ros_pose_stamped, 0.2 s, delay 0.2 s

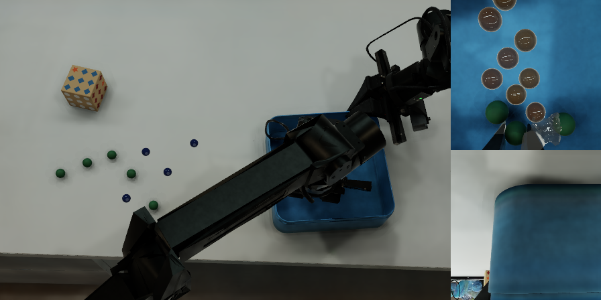R 458 -193 56, -5 66 -75, -100 -7 1, 3. L 333 -123 22, 17 -6 -98, -17 -98 3, 15. Camera 26 0 872, 40 3 -91, 2 -100 -2
right_pose: {position: {x: 0.4583, y: -0.1929, z: 0.0556}, orientation: {x: -0.683, y: 0.638, z: 0.262, w: 0.238}}
right_gripper: {position: 0.0027}
left_pose: {position: {x: 0.3325, y: -0.1234, z: 0.0222}, orientation: {x: 0.992, y: -0.084, z: 0.090, w: 0.021}}
left_gripper: {position: 0.0150}

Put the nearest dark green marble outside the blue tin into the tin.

right_pose: {position: {x: 0.4585, y: -0.1929, z: 0.0556}, orientation: {x: -0.683, y: 0.639, z: 0.262, w: 0.238}}
right_gripper: {position: 0.0002}
left_pose: {position: {x: 0.3320, y: -0.1229, z: 0.0206}, orientation: {x: 0.992, y: -0.084, z: 0.093, w: 0.024}}
left_gripper: {position: 0.0300}
